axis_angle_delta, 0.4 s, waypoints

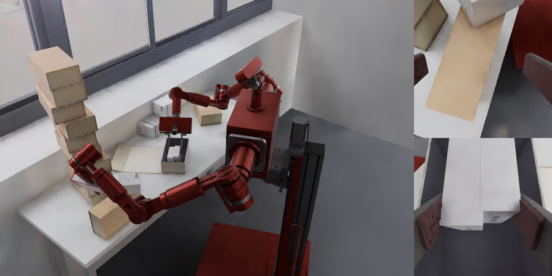R 462 -173 77, -13 62 -77, 98 20 -1, 52. L 564 321 189, -4 -49 -87, -100 10 0, 94. Base. Head -12 41. Camera -122 1393 1293, 21 -80 -56, -97 -26 0

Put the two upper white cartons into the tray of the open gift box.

right position: -0.1 0.1 -0.7; gripper: 1.7
left position: 0.0 0.0 0.0; rotation: -0.19 -0.74 -0.65 0.1; gripper: 9.4
